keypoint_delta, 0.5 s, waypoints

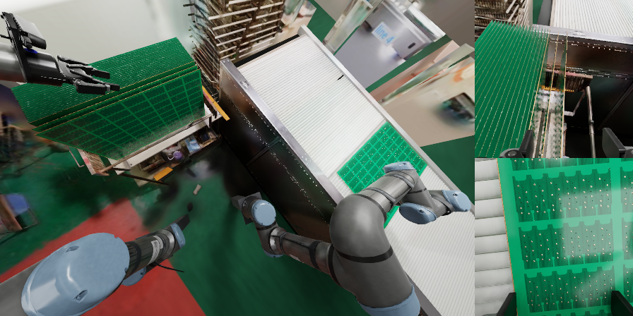R 856 671 -26, 2 100 2, 84 -3 54, 88. L -358 436 362, 63 65 44, 65 -13 -75, 68. Camera 674, 16 96 25, 99 -16 0

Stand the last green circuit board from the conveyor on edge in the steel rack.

R506489494496500519490498512 L496476504514475511501495506
